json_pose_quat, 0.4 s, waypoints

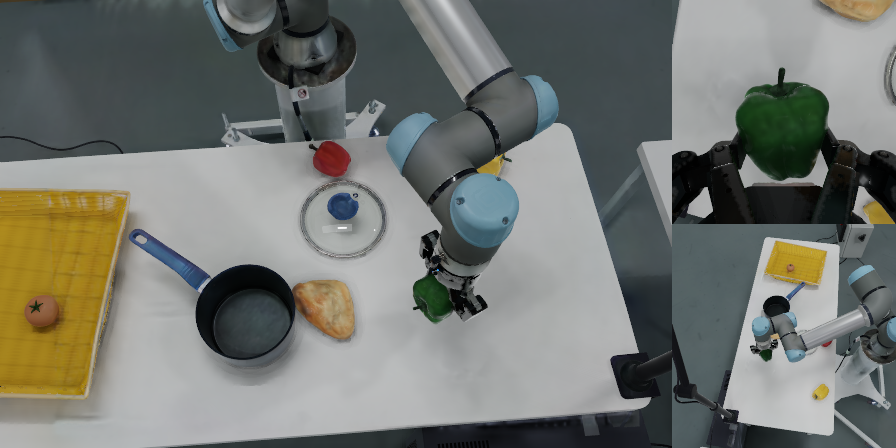R 495 526 136, 0 -1 -100, -59 -81 1, 67. Camera 841 521 1020, -39 -21 -90, -44 90 -2
{"arm": {"position": [0.495, 0.526, 0.136], "rotation": [0.004, 0.951, -0.308, 0.000], "gripper": 0.067}}

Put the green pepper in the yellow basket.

{"arm": {"position": [0.627, 0.345, 0.140], "rotation": [0.001, 0.881, -0.474, 0.000], "gripper": 0.027}}
